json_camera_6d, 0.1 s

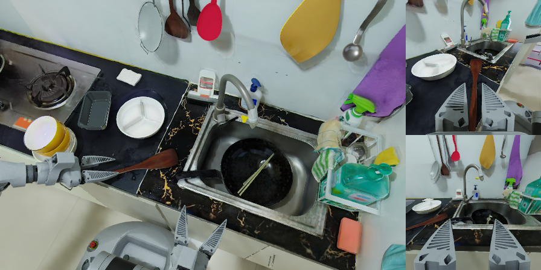R 4 249 836, 30 -63 71, 95 28 -14, 119. L -329 118 994, 77 0 63, 35 83 -43, 44. Camera 1157, -1 -47 -88
{"right": {"position": [0.004, 0.249, 0.836], "rotation": [0.111, -0.720, -0.685, 0.948, 0.283, -0.144], "gripper": 0.119}, "left": {"position": [-0.329, 0.118, 0.994], "rotation": [0.525, -0.557, -0.643, 0.352, 0.830, -0.432], "gripper": 0.044}}

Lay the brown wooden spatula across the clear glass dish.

{"right": {"position": [0.004, 0.249, 0.836], "rotation": [0.111, -0.720, -0.685, 0.948, 0.283, -0.144], "gripper": 0.119}, "left": {"position": [-0.322, 0.118, 0.995], "rotation": [0.533, -0.548, -0.645, 0.326, 0.836, -0.441], "gripper": 0.044}}
